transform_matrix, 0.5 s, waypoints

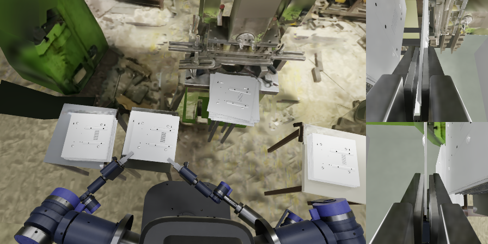R 305 109 168, 61 79 -1, 1 -2 -100, 4. L 332 321 168, 73 -69 -1, 0 -2 100, 3. Camera 71 50 1347, 36 0 -93, 3 -100 2
right matrix: 0.789 0.008 0.614 0.305 -0.614 -0.015 0.789 0.109 0.016 -1.000 -0.007 0.168; gripper: 0.004
left matrix: 0.686 -0.002 0.728 0.332 0.728 -0.018 -0.686 0.321 0.015 1.000 -0.011 0.168; gripper: 0.003

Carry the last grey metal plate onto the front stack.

right matrix: 0.744 0.004 0.668 0.386 -0.668 -0.017 0.744 -0.044 0.014 -1.000 -0.010 0.226; gripper: 0.000
left matrix: 0.733 -0.003 0.680 0.427 0.680 -0.021 -0.733 0.167 0.016 1.000 -0.013 0.226; gripper: 0.000
